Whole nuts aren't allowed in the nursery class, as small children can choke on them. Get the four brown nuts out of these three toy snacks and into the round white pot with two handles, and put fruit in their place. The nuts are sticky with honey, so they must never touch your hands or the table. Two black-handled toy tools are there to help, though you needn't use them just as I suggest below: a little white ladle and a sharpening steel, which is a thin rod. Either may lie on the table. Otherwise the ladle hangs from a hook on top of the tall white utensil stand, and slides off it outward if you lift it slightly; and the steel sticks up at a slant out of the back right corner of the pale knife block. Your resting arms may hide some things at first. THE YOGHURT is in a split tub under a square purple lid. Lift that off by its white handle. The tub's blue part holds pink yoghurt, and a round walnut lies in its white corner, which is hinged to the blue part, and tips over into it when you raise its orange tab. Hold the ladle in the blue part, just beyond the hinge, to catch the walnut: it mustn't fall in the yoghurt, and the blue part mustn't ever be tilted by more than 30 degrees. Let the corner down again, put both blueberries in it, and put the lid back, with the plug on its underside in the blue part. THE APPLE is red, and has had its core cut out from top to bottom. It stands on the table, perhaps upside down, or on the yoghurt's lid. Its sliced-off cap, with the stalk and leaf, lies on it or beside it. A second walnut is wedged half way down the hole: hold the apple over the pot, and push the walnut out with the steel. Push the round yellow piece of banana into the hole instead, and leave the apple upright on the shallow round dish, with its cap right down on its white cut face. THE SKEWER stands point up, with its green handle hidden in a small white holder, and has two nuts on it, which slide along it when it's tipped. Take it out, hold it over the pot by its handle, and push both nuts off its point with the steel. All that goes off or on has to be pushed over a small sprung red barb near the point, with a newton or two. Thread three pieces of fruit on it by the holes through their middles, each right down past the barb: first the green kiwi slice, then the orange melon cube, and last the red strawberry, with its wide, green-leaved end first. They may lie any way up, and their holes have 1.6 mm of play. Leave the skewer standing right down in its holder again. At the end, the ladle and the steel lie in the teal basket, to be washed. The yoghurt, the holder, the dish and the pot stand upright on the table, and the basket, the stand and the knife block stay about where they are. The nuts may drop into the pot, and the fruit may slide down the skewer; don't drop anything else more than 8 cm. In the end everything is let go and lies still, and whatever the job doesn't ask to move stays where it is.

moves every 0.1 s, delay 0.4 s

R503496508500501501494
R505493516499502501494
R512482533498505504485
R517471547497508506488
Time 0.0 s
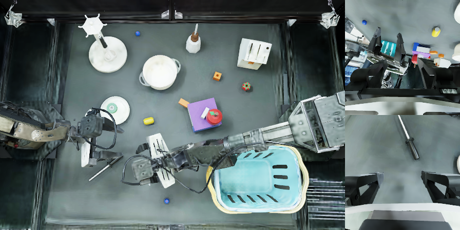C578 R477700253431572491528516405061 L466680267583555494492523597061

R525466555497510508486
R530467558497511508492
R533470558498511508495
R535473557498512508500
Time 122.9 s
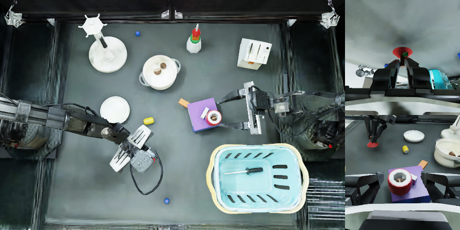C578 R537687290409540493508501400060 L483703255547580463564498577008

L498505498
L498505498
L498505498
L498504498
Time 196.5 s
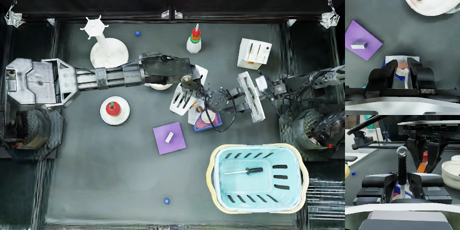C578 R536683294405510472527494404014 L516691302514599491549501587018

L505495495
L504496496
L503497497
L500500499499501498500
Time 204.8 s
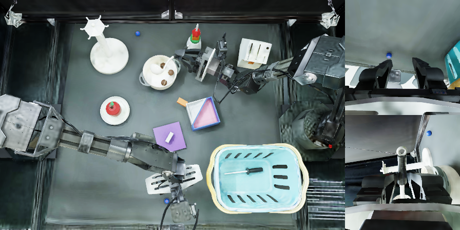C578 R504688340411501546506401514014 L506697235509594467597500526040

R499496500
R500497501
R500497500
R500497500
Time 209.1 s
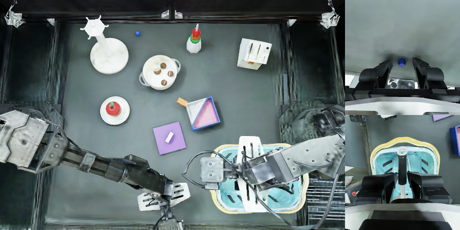C578 R545659244493599490500490401014 L499713222510594467597499526040

R512534497502495495490
R507541497501497496490
R505546497501498496490
R504549498501499496490
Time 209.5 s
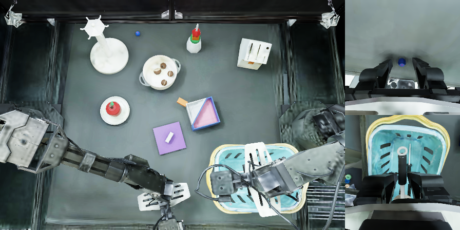C578 R553664242502600492512492401014 L499713222510594467597499526040

R504550498502500496490
R504546498501500496490
R505543499501500497490
R506538499501499497490
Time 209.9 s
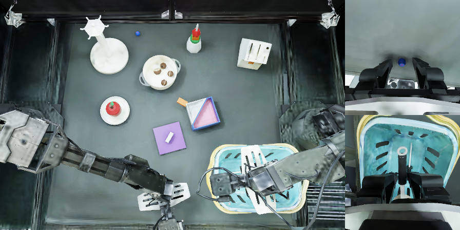C578 R554677242503600493516492402014 L499713222510594467597499526040

R506534499501499497490
R506527499502499496490
R506521500502499496490
R507515500502499496490 L499501501500500501460
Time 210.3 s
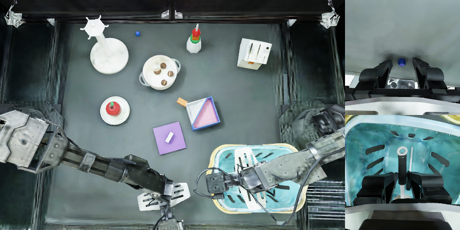C578 R554690242503600493516492402014 L499713222510594467597499526040

R507511500501499496490 L499501500500500501460
R507509499501499496490 L500501501500500500474
R507508500501500496490 L501500502500499500487
R507508500501500496490 L501500502500499500487
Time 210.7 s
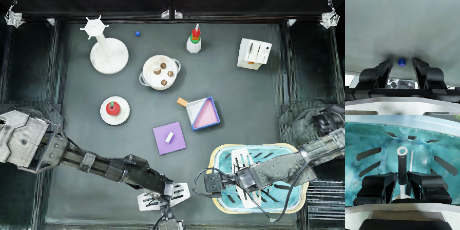C578 R554697242503600493516492402014 L499713222509594467597499526033

R507507500502500497490 L501500501500500500487
R506506500 L501501502
R504503500 L501500502
R502502500 L501500502
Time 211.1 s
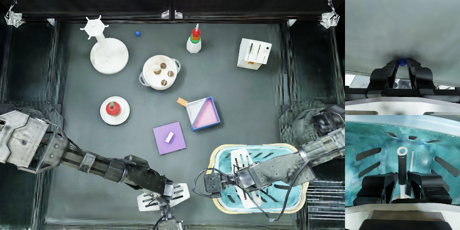C578 R554697242504600493516492402014 L498713222509594467597500526015

L501500502
hold
hold
hold
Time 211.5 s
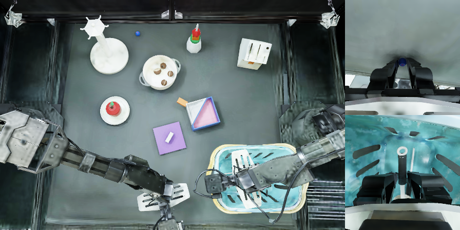C578 R555699242506600494517493402014 L498713222509594467597500526015

L500494500
L500489500
R500499500500500500514 L501476500
R500499500500500499509 L502463500
R500488500500500500517 L505458499499499497490
R499479500499500500509 L509457498498499495490
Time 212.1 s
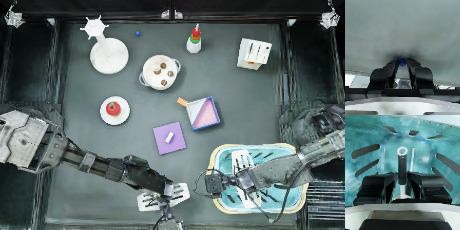C578 R556699242506600494516494402014 L498713222509594467597500525015

R497461499499500501506 L509468497498499495490
R495447498 L509475498498499495490
R495442500 L508479498499499496490
R494442500499501503500 L508479498499499496490
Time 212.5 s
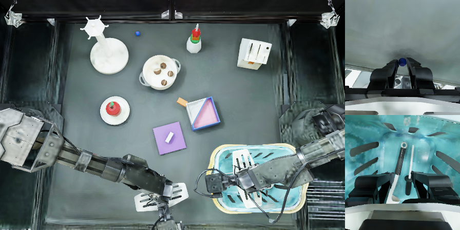C578 R557698242508600495516494402029 L496708223505595468597503525015

R486453503499503504500 L509480497498500495490
R479464506499504505500 L509481497498500495490
R464480513499508507500 L507485498499500496490
R453490518499511509500 L504491499
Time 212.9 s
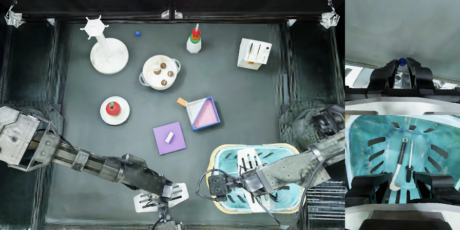C578 R556683242509600495516494402032 L496706223505595468597503526015

R442497525500513511507 L502495499
R436499530500514512507 L501498499
R435499537501515512505
R435498542501515512500
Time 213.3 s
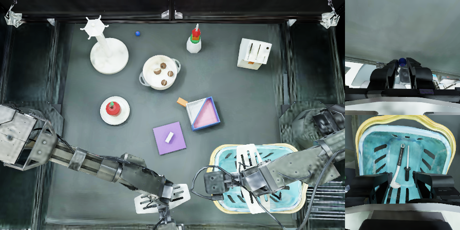C578 R549673244504600495512494401032 L498702222509594467597500526015

R438498546501515513500 L500501501
R441499550502515513500 L500500501
R444498553503514512500 L504498507499497501490
R446498556503514512500 L509496513498496500490
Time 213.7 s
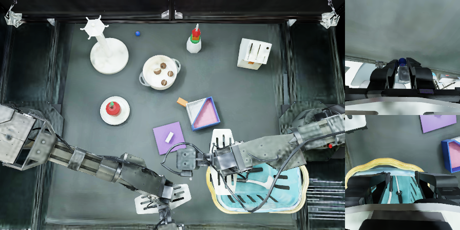C578 R530675254492600496496496400039 L498701222509594467597499526015

R450497560503513512500 L519492528498492500490
R453496563504513512500 L526487540497489499490
R457496565504513512500 L530483552497486499490
R461495567504513512500 L531481558496484498490
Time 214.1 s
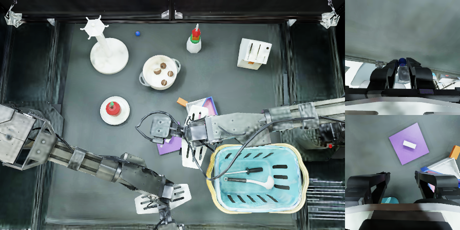C578 R511677270480598501480497402039 L499701223509594467596500526015

R466495570505512511500 L530481561496484498490
R469495572505512511500 L527482563496484498490
R472495574506512511500 L523487564496484498490
R475494574506512511500 L521491565496484497490
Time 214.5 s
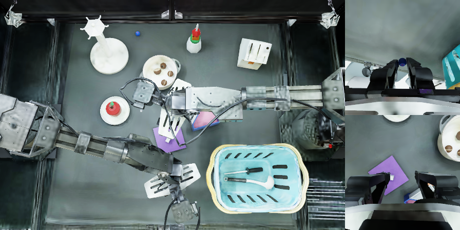C578 R497680290470595508466498406039 L507696237515593466592500539015

R480496575506512511500 L518498566496484497490
R483497575506511511500 L517501567496485497490
R488502576507511510500 L513505563496486497490
R491504576507511510500 L509509560497487498490
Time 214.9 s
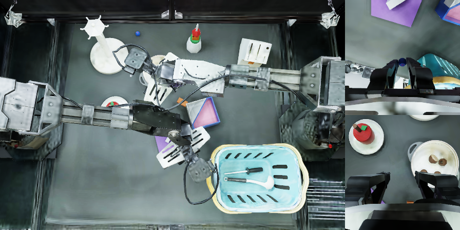C578 R488682310464592517455499411039 L515692256523591466584500554015

R495506576507510509500 L506513550498489499490
R498505576508510509500 L504512542498491499490
R502505573508510509500 L503513531498493500490
R505504570507509509500 L501513526498495500490
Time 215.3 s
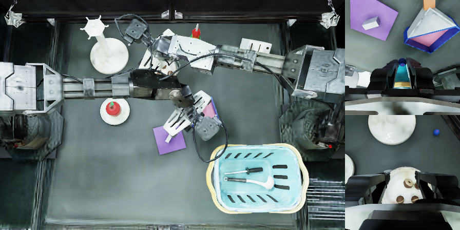C578 R483688336459587528443500418039 L520689282534588467570499571015

R504498555506506508500 L501518517499497501490
R503494543505505507500 L500524512
R499487526505503505500 L500528506
R496485513504501504500 L500531503
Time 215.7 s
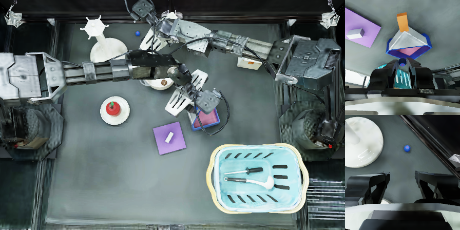C578 R483696359457582538434501425039 L521690296540587470562499578015

R496482509503500504500 L497530502
R496482508502500504500 L496527500
R496482507502500504500 L495520500
R496482507503500503500 L495518500
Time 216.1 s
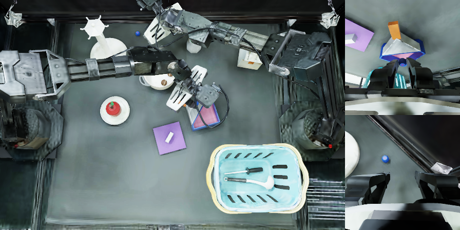C578 R485700371457579543430501428039 L522694300541586471560498580015

R498485506502500502500 L494516500
R499487505 L494516500
R501490504 L495515500
R501492502 L495515500
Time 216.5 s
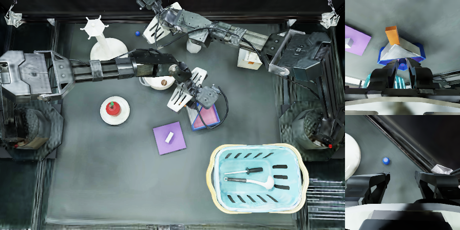C578 R484699371456578543430500428039 L523698300542586471560498580015

R500493501 L496511501
R499495499 L497507501
R499497499 L499503500
hold
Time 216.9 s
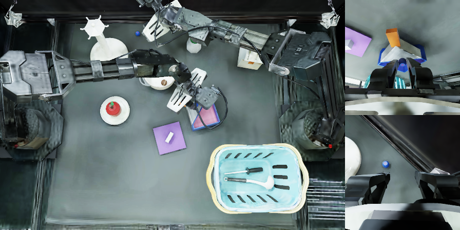C578 R484697373455578544430500428039 L522699300541586471560499580015

hold
hold
hold
hold
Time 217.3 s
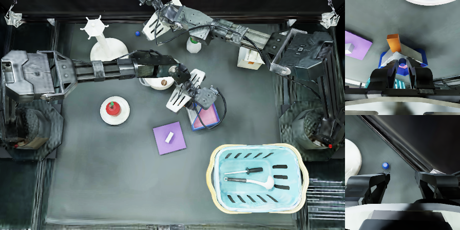C578 R484696373455577544430500428039 L522702300540587470560500580015

hold
R495503500
R488505501
R478511501 L500499500500499499514
R470523498
R469526495 L499494499500500500506
R472525493 L500486500
R480525494 L499476498500499501500
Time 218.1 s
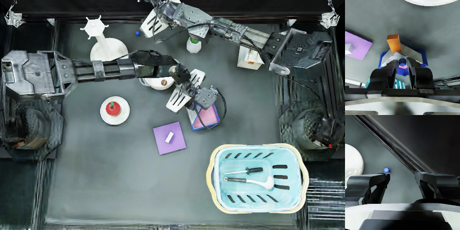C578 R482693374454576546430500429039 L521702300540587470560500580015

R486528496 L499465497500496500500
R492530497 L494465490499491503500
R496533497 L488469483498487506500
R498532497 L478481473498481512511
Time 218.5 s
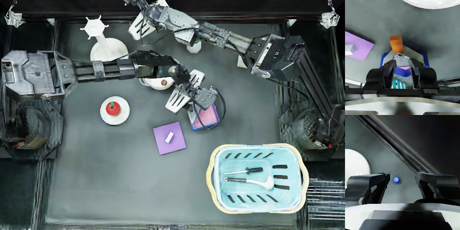C578 R472697374453576545430500428039 L520702300538587469560502580023

R499532496 L470488469498477515511
R500529496 L465491469500473515511
R501527495 L462492471501472515506
R501523495 L461492474503470513500
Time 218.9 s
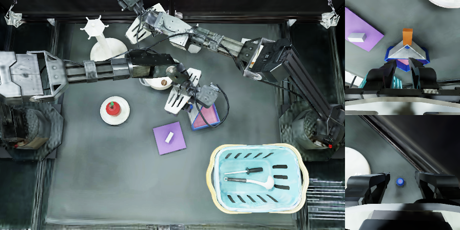C578 R469704374454576545430500428039 L517695297535590472547509588025

R502521494 L460493477504469512500
R502519494 L459494480506469510500
R501516494 L459494482507469509500
R502516494 L460493486508468506500
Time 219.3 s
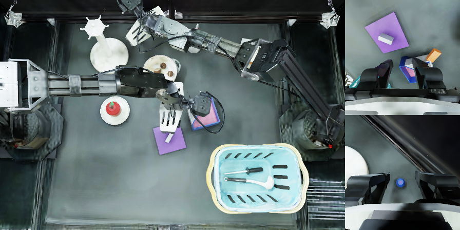C578 R468707375453575546430500428039 L505694286523595481510517598038

R502516494 L460494488508468504500
R501513496 L461494492509468501500
R501508497 L462494495510467499500
R500504498 L464495497510469496500
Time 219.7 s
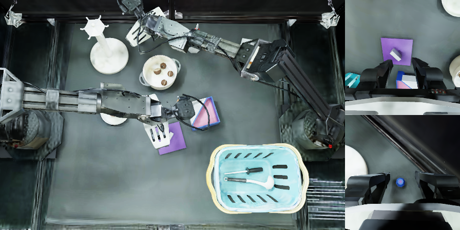C578 R469708374453576546430500428039 L491692279514599495466510594038

R500502500 L467496499509472495500
L476497501507480495500
L483498502506486496500
R500499501500501501460 L491499503504493498500
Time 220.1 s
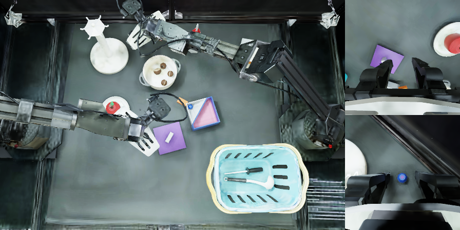C578 R469712373454577545430500428039 L478691275511599510429500570038

R500499500500500501460 L495500502503498499500
R501499501501500500474 L498501503
R500499500500500500485 L498501502
R501499500500500500485 L498502501
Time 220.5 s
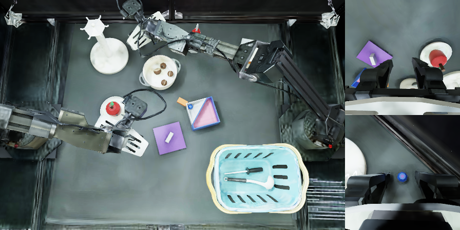C578 R469712373455577545430500428033 L470689274512597520413501550038

R501499500500500500485
hold
hold
hold
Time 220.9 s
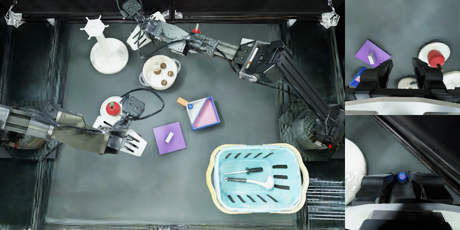C578 R469712373454577545430500428016 L469689275513597521413501549038

hold
hold
hold
R500493501
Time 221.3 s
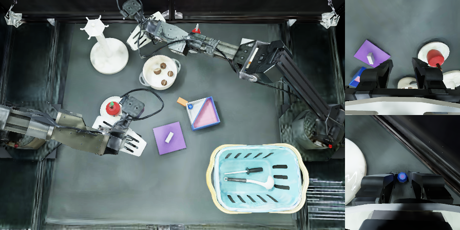C578 R469712373454577545430500428016 L469690275513597522413500549038

R500487501
R500473499
R499459499
R499452490500499500490
R499451481498498499490
R502457464496495496490
R505460451495493495490
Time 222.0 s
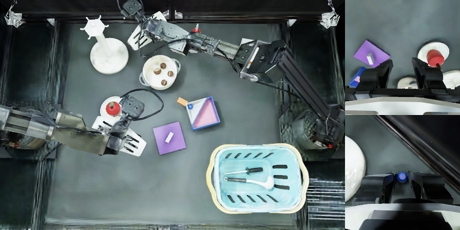C578 R470711372456579544430501429016 L469690275512597523413500549038

R512467439493492492490
R518473433491492490490
R524480432491491489490
R529486433491491489490
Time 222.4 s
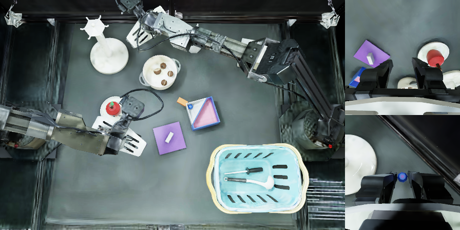C578 R473699365460583539431501427016 L469690275512597523413500549038

R533489436491491489490
R536491437491492489490
R539492439492491489490
R541495441492491488490
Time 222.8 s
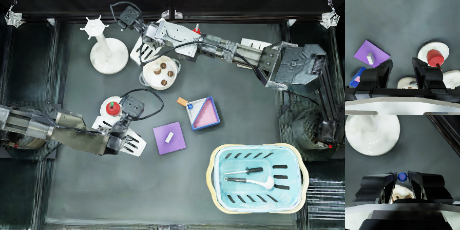C578 R481692343469591527438502421016 L469690275512597523413500549038

R543500443492491488490
R545506446492491488490
R542510454493492490490
R538511460494493491490
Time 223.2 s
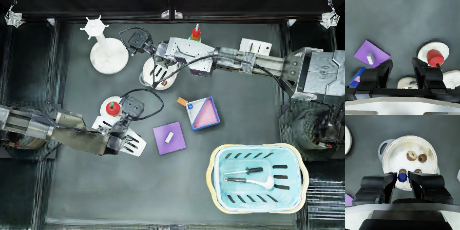C578 R494689322480597514446502416016 L469690275512597523413500549038

R529510471496494493490
R522509478497495494490
R515513485498497496490
R509516489498498497490
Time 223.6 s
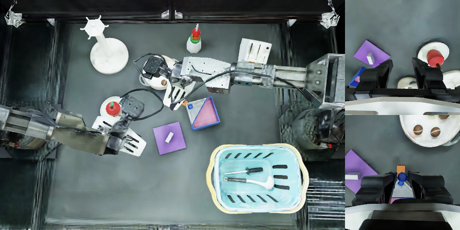C578 R510691305493600504455501411016 L469690275512597523413500549038

R503520494
R501524496
R500524497
R499521497
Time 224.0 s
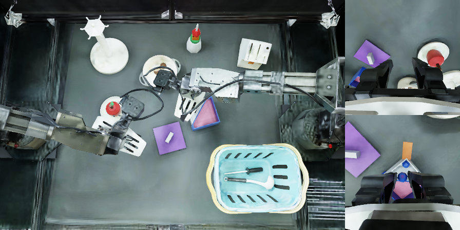C578 R518694298499600501458500409016 L469690275512597523413500549038

R500515497
R500511497
R500509497
R500509497
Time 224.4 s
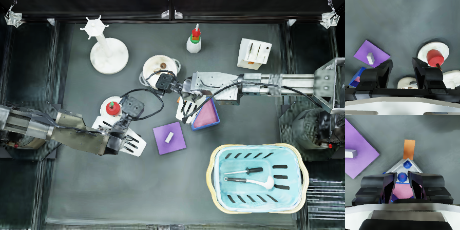C578 R519698297498600500458500409016 L469690275512597523413500549038

R500509497
R500506498
R500504499
R499502500
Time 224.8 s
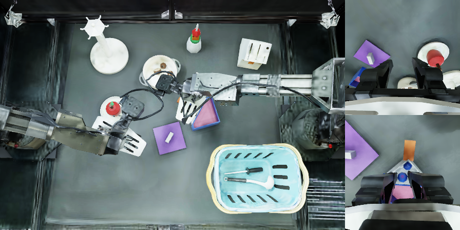C578 R519700297499600500458500409016 L469690275512597523413500549038

hold
hold
hold
hold
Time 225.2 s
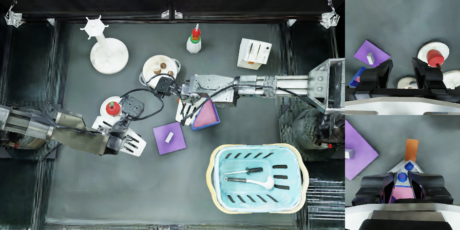C578 R519702297500600500459500409016 L469690275512597523413500549038

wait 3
R499499501500500500514
hold
R500493500500500500506 L507501501501500500500
R499486500 L515502501503500499500
R500475500 L531507501506500497500
R500464499501499503500 L544510501509500495500
R504456496502497507500 L552514499510500494500
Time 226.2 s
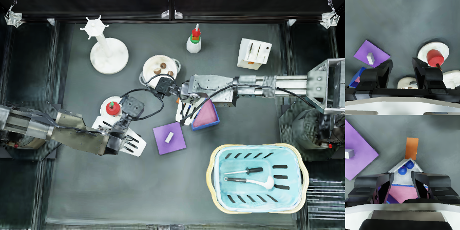C578 R519702297501600500459500409027 L469690275512597523413500549038

R507452492502494509500 L554515498510501494500
R517449485503491512500 L548515498509501494500
R526450480503489513500 L543513498508501494500
R534449478504488516500 L534512497507501495500
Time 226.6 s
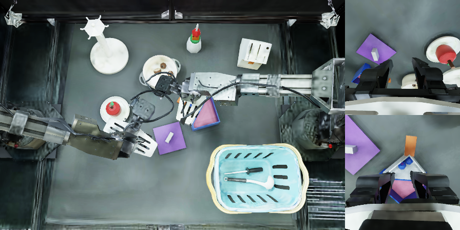C578 R520696296501600500460500408024 L479693276515594530412499548038

R539452477504487517500 L528510497505501496500
R544457478505486518500 L519513497503501497500
R548461478505485518500 L514515498502501497500
R549470481505485518500 L509518498
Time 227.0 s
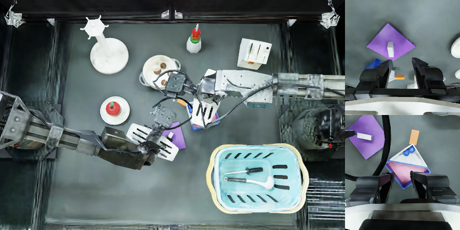C578 R525679292487599502470498405024 L494699276520589540412498548038

R549477483505486518500 L507519498
R538488487503490514500 L504516498
R527495491502492510500 L502514499
R513501496502496504500 L500509500
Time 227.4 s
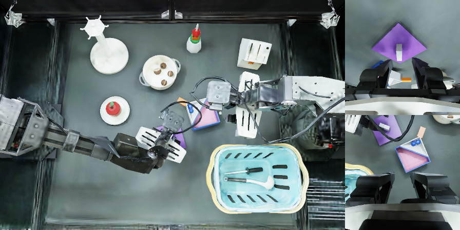C578 R541662284465594502488498401024 L499704276523587543413499548038

R505504498 L499506500
R501505498 L499503500
R499504499 L499502500
R499504499 L499502500
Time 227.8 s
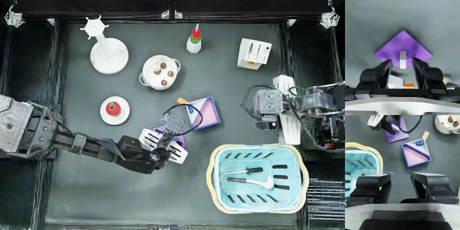C578 R553656281449586501500501400024 L501709276524587543413500549038

R499504499 L499502500
R499503500
R499502500
L499501500500500501462
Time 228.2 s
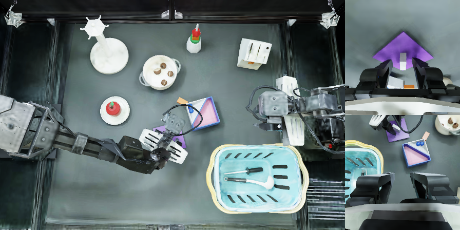C578 R554656280448586501502502400024 L501710276524587543413500549038

L499500500500500500462
L500500500500500500476
L500500499500500500490
L500499499500500500490
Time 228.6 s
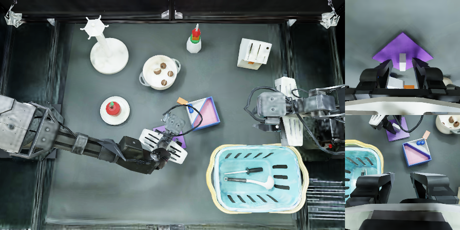C578 R554657280449586501501502400024 L501710276524587544413500549032

L500499500500500500490
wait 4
L500494500
L501488500
L502475500
L504463501
L513456503
L520455506499499497490
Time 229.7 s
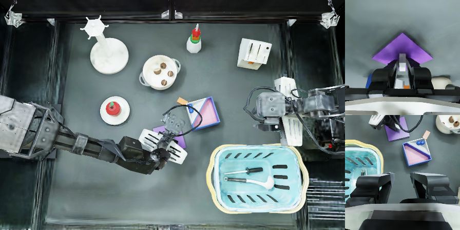C578 R554657280449586501501502400024 L500710276524587544413499549012

L531458513499499497490
L540459521500498496490
L547467531500497497490
L549477536500497498490
